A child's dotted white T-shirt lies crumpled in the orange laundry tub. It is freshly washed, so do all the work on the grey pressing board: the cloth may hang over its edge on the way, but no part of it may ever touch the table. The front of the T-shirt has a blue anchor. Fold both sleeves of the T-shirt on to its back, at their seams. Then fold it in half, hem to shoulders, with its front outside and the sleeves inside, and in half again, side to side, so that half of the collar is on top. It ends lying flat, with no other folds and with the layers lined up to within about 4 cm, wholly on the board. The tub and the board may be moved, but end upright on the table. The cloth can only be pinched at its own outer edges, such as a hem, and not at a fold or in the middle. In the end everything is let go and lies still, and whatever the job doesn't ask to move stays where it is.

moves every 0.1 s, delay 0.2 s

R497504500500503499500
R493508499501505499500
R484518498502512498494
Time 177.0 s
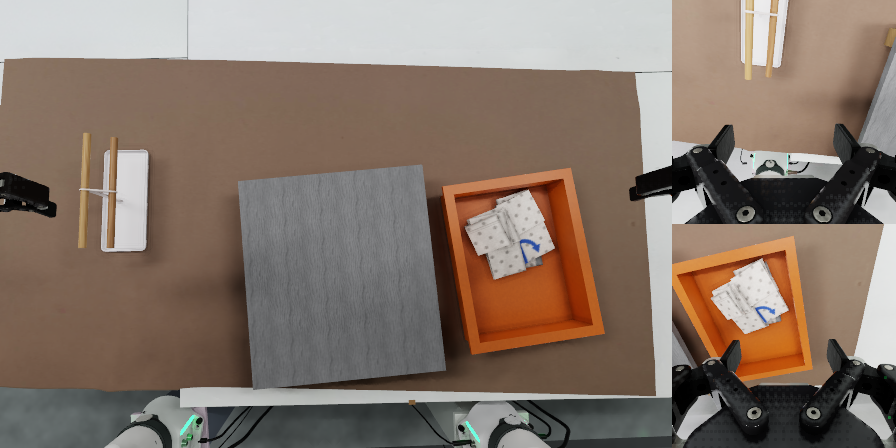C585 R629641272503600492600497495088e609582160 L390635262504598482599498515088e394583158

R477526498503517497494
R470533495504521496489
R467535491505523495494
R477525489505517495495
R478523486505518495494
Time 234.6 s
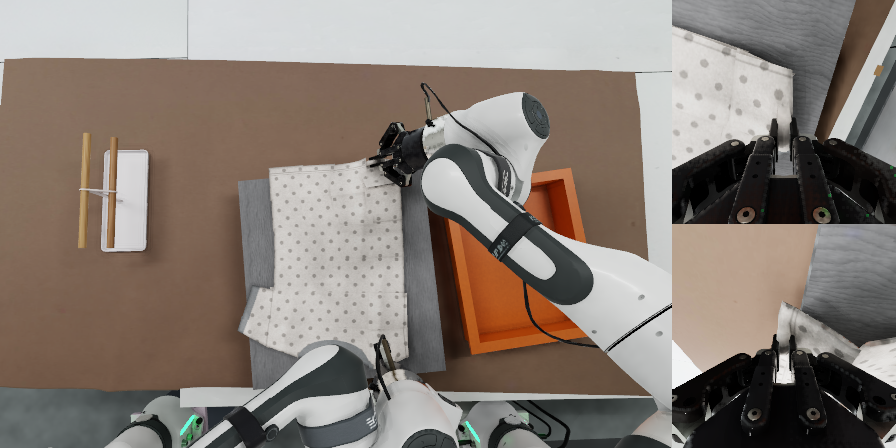C585 R524696300445583503515513402012e603601195 L530685196501600501531501405012e421588158

L548446516
L546458516
L542469515
L523499509499498502490
L506522504500497502490
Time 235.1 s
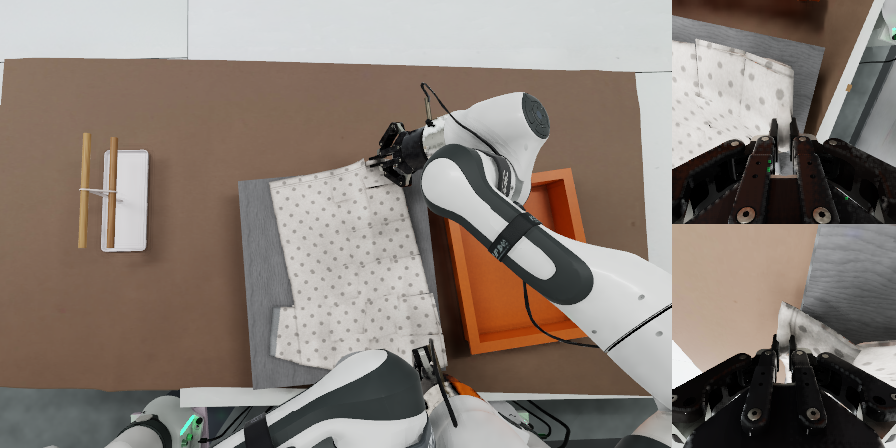C585 R524696300445583503515513402012e603601195 L543661199502600500528499404012e426591163

L489539501501497503490
L480545498502497502490
L473548496503497501490
L474535498503497501490
L469532496503497501490
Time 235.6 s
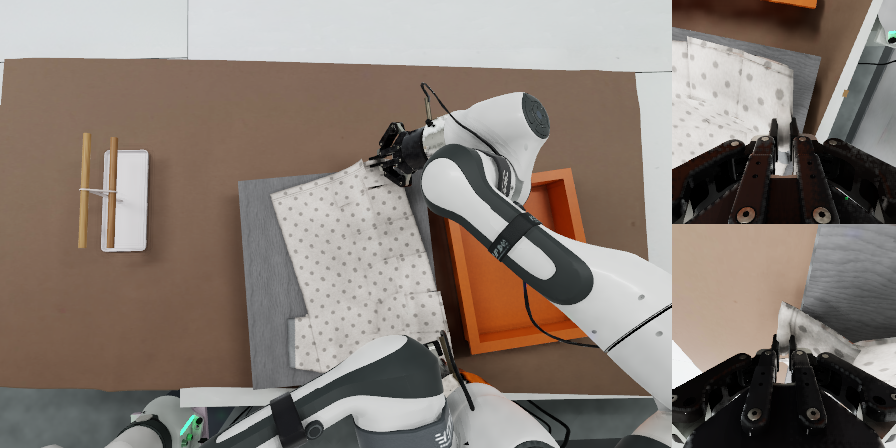C585 R524696300445583503515513402012e603601195 L544671198501600497528497404012e428593166

L466532495504498500490
L464536494503498500490
L468530496503499500490
L468528497503499500490
L471525498503499500490
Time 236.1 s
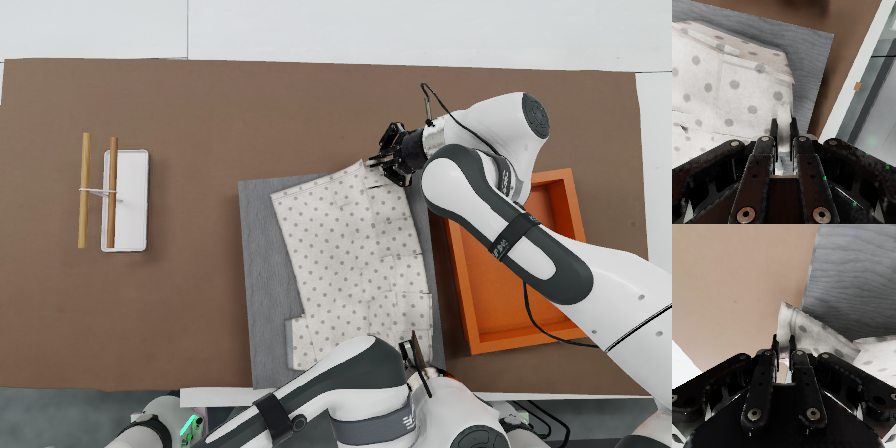C585 R524696300445583503515513402012e603601195 L536683196500600497530498405012e424590163

L473524498
L475522498
L477519498
L480514499
L482511500
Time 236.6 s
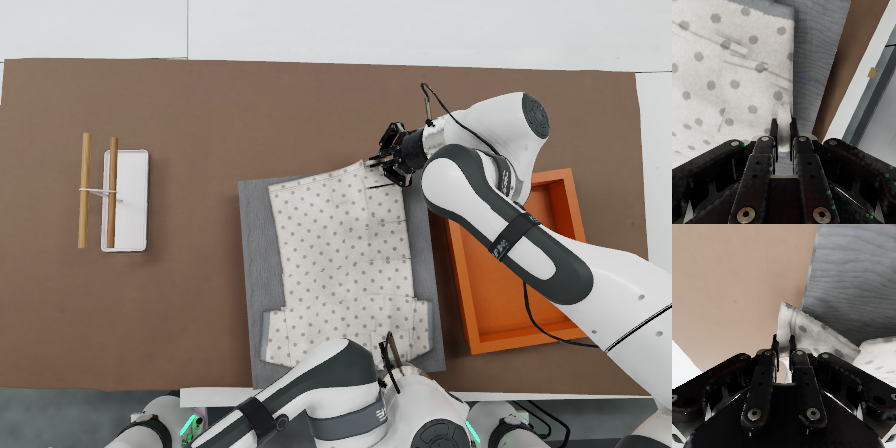C585 R524696300445583503515513402012e603601195 L530691194500600498530498405012e421588160

L484509500
L485509501
L486510500
L486510500
L487508501
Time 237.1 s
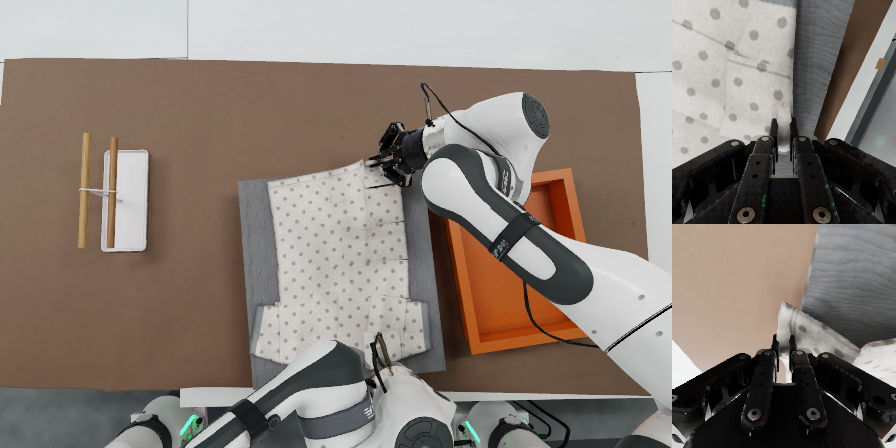C585 R524696300445583503515513402012e603601195 L527694194500600498530499405012e420587159

L489505502
L490503502
L491502502
L491502502
L492502502
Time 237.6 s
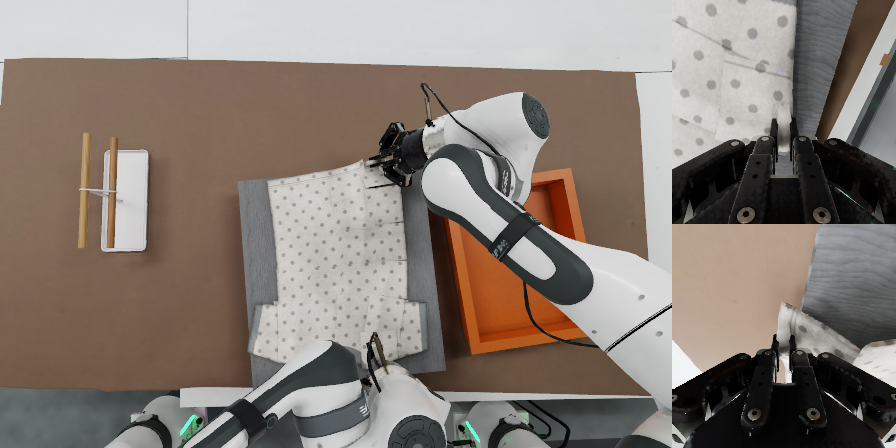C585 R524696300445583503515513402012e603601195 L526696193500600498530499405012e419587158

L492501502
L494500501
L497500501
L499500500
hold
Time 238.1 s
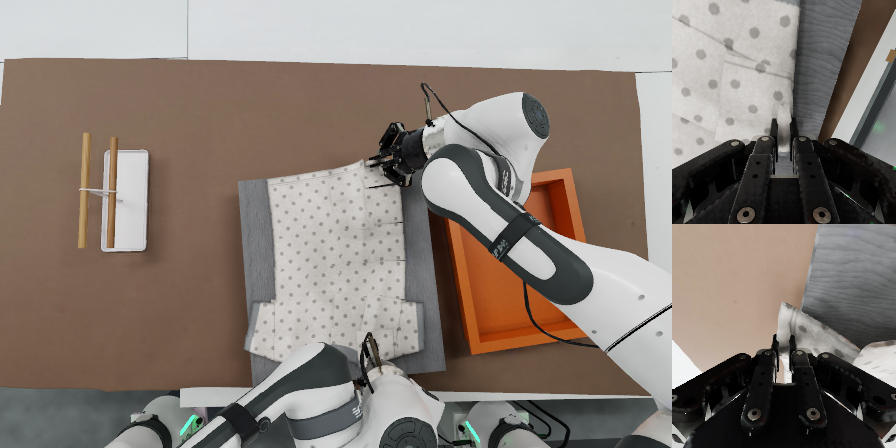C585 R524696300445583503515513402012e603601195 L523696194500600500531500405012e418586156

L502501499
L502501499
L503501499
L502501499
L502501499
L502501499
L502501500
L502501500
L502501500
L502501500
L502501500
L502501500
L502501500
L502501500
L503500500
L502500500
L502499500
L502499500
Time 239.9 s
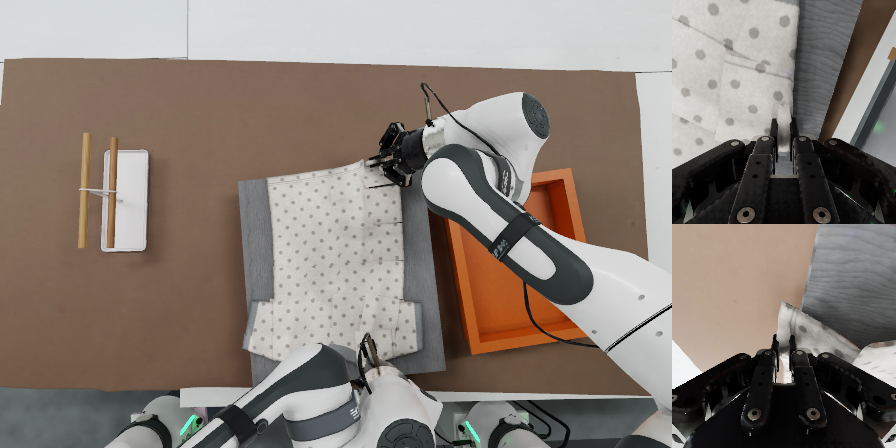C585 R524696300445583503515513402012e603601195 L523696194500600500530500405012e418586156

L502498500
hold
hold
hold
hold
hold
